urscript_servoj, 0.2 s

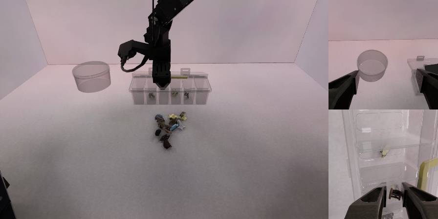R joints 40 39 -3 -21 42 -34, 420 22 62, 32 1 -95, 95 1 32, 16. L joints -5 -55 61 -5 19 0, 270 268 335, 90 -12 -42, -9 -99 10, 69. Camera -101 11 337, 81 1 -59, 1 -100 -1
servoj([0.7006, 0.6732, -0.0539, -0.3583, 0.7250, -0.5974]) # right
rq_move(195) # right
servoj([-0.0873, -0.9637, 1.0581, -0.0868, 0.3349, -0.0033]) # left
rq_move(0) # left

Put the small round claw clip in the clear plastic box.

servoj([0.6967, 0.7118, -0.0609, -0.3680, 0.7088, -0.5792]) # right
rq_move(140) # right
